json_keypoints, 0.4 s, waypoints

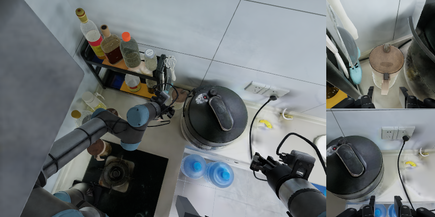R 373 -370 427, 48 -1 -88, -2 -100 0, 35. L 565 -9 157, 51 -28 -81, -47 -88 1, 46. Camera 268 -62 1020, 30 8 -95, 26 -97 0
{"right": {"points": [315.5, -369.1, 532.5, 373.5, -342.6, 427.2, 372.4, -397.9, 427.1]}, "left": {"points": [503.4, 24.2, 254.6, 549.5, -38.7, 157.6, 580.5, 19.9, 157.0]}}

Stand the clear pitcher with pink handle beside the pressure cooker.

{"right": {"points": [315.6, -369.1, 532.5, 373.6, -342.4, 427.2, 372.5, -398.0, 427.1]}, "left": {"points": [487.3, 115.8, 371.2, 539.9, 63.6, 271.2, 560.1, 126.4, 270.8]}}
